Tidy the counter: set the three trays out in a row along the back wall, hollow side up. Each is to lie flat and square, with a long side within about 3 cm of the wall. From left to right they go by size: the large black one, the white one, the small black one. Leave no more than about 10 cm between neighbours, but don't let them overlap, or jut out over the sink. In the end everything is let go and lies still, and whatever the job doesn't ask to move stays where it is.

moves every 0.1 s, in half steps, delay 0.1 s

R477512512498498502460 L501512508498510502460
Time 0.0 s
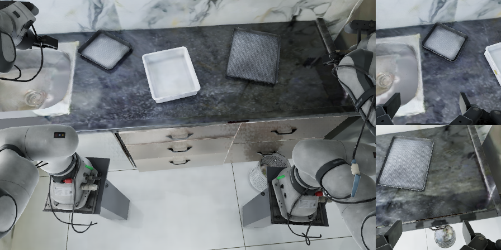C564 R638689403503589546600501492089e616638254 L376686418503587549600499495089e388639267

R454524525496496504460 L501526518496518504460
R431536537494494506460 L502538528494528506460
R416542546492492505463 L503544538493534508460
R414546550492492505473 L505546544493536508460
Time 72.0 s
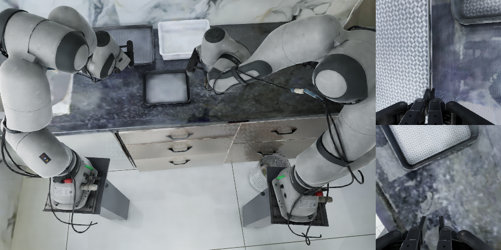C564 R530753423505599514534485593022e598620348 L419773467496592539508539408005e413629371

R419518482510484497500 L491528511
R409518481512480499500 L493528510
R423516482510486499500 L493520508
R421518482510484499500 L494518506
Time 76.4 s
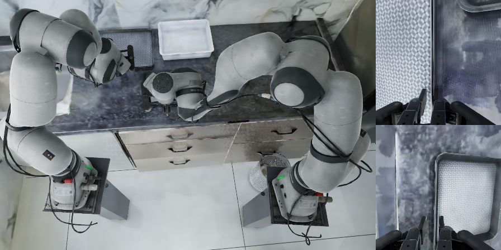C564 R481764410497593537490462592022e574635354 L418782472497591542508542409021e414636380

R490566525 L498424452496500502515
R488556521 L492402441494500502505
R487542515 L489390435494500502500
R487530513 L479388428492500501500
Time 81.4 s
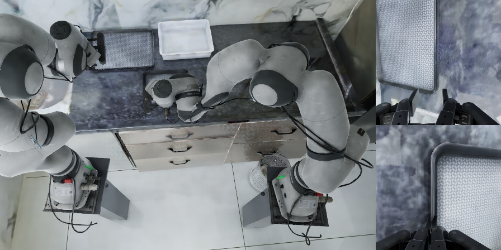C564 R480782417497593538492462592004e567647360 L396744451496591540508540409041e398612338

R502382500504500500496
R504350500506500500496
R512330497508500497496
R525362492506498494496
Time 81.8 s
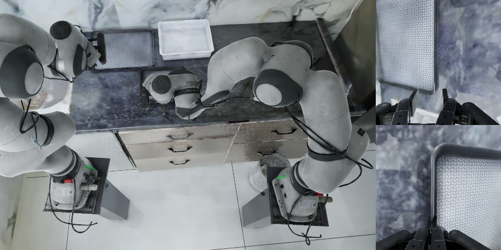C564 R476773418494592539494460592004e569643359 L397744451496591540508540409041e398612338

R533404484503498492496
R540444481501498492496
R539468483499498492496
R535474485499498492496
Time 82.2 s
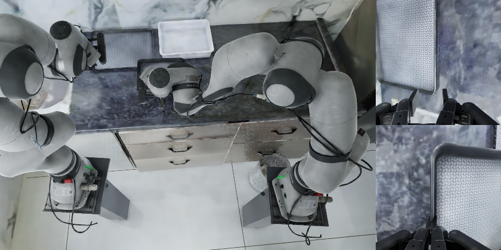C564 R476762418494591542494458591004e572637355 L397744451496591540508541409041e398612338

R529470488499498492496
R523466490498500494496
R517468493
R508476497
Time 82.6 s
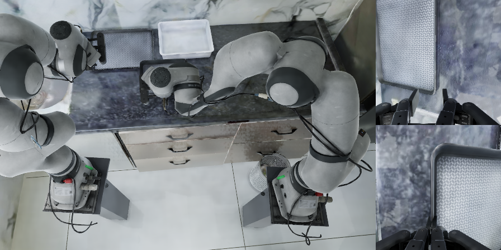C564 R479760417496591541493459591004e573636355 L397744451496591540508541409041e398612338

R504488498
hold
R498508502
R496510502
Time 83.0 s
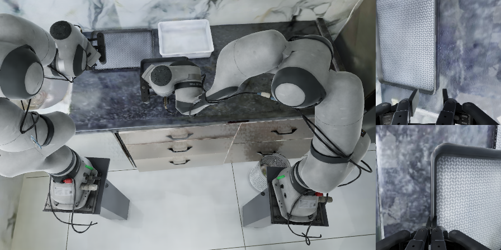C564 R481757417497591541492459591004e575633353 L397744451496591540508541409041e398612338

R494508504
R492506503
R492506503
R492506503
R492506503
R492504503
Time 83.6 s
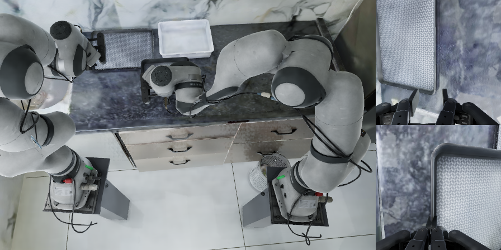C564 R481757416497591541492459591004e575633353 L397744451496591540508541409041e398612338

R490502505
R490500505
R492500503
R494500502
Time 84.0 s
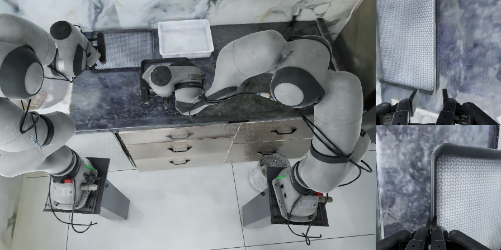C564 R480758417497591541492459591004e575634354 L397744451496591540508541409041e398612338

hold
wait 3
R519488513
R540478531
R562474549
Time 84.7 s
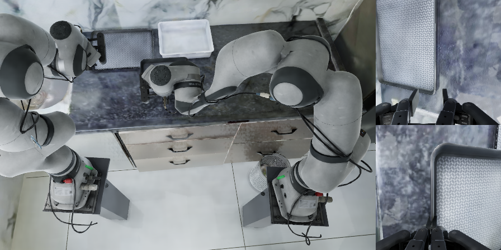C564 R480758418497591541493459591004e575634354 L397744451496591540508541409041e398612338

R580470560
R594470561
R577476536
R580480530
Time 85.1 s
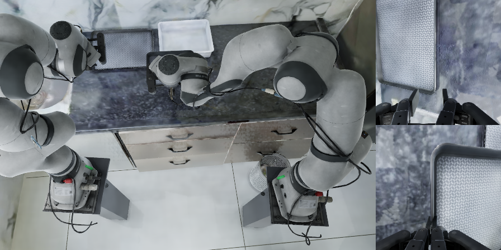C564 R488756428497591541494459591004e579633356 L397744451496591540508541409041e398612338

R582484528
R589484537
R576486528
R580486532
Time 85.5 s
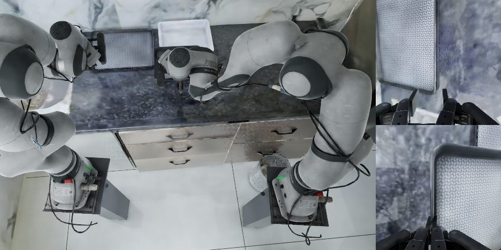C564 R498755436497591541494459591004e583631357 L397744451496591540508541409041e398612338

R582486532
R589486539
R574486528
R578486530
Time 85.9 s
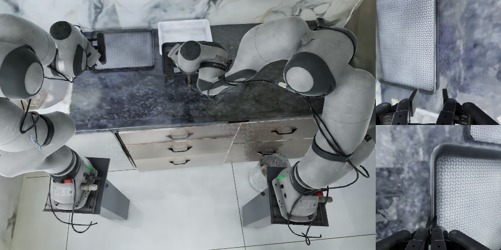C564 R506755442497591541493459591004e587630359 L397744451496591540508541409041e398612338

R580486530
R587486537
R572486526
R574486528
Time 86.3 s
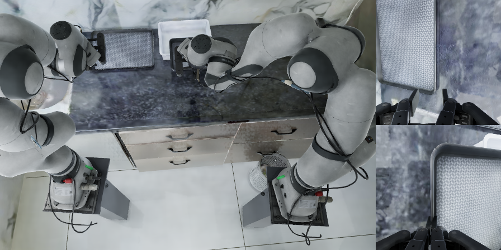C564 R516755449497591541493459591004e590630360 L397744451496591540508541409041e398612338

R576486530
R583486536
R570486525
R574488528
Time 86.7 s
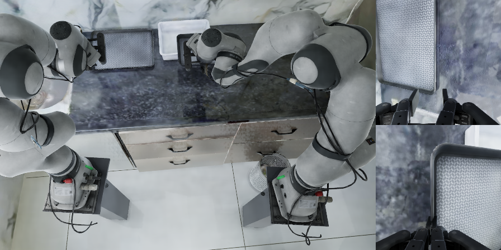C564 R525755456498591541493459591004e594629362 L397744451496591540508541409041e398612338

R574488530
R581488536
R566488525
R568490529
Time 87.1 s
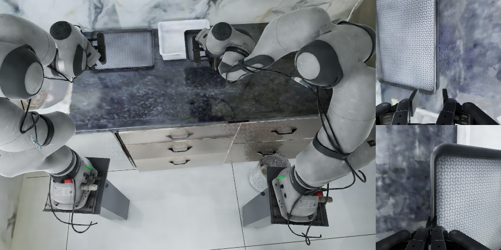C564 R534755463498591541493459591004e597629363 L397744451496591540508541409041e398612338

R570492531
R577494540
R562494531
R564496535
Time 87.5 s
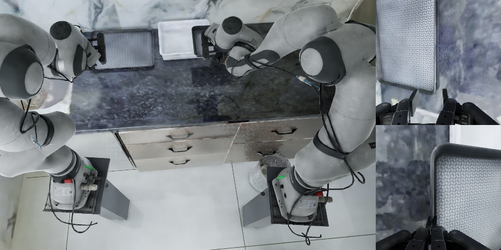C564 R544754469498591541493459591004e601629365 L397744451496591540508541409041e398612338

R561498541
R568498549
R551500540
R553500546
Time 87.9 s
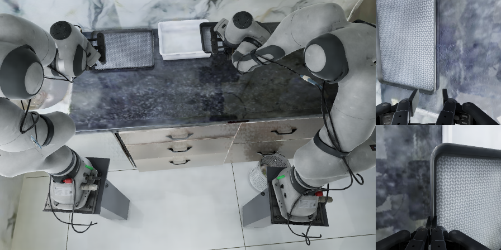C564 R554753475499591540493460591004e605630366 L397744451496591540508541409041e398612338

R552502550
R560502557
R545500546
R548502550
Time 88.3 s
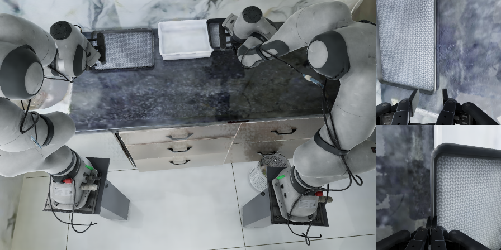C564 R564753482499591540493460591004e608631369 L397744451496591540508541409041e398612338

R550502552
R560502559
R547502548
R541526545
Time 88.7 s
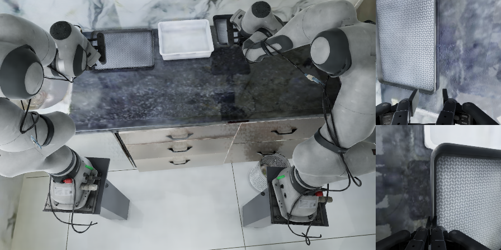C564 R572753489498591541493459591004e612634372 L397744451496591540508541409041e398612338

R531548544
R527566546
R520582548
R519590546
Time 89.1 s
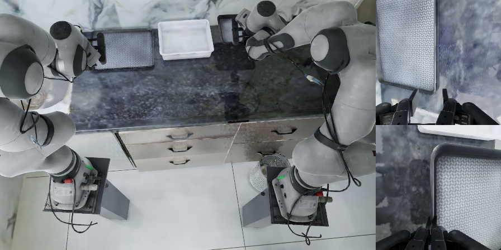C564 R578759494498592540493460592004e614638376 L397744451496591540508541409041e398612338

R511574539
R506566533
R502556530504496500496
R500538524504496498496
